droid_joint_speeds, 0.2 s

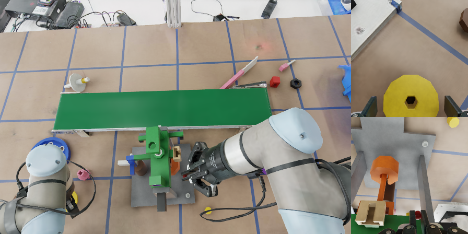R joints 100 -108 133 -117 -54 -268, 275 -26 216, -9 59 -80, -99 -14 0, 10. L joints -78 -82 -152 -45 108 -117, 237 370 34, -22 27 -94, 78 62 0, 88. Camera 179 -22 807, 41 3 -91, -2 -100 -5

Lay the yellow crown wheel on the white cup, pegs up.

[-0.10, 0.17, -0.19, -0.08, 0.30, 0.10, 1.00, -0.01, 0.01, 0.01, -0.01, 0.00, -0.01, 0.46]
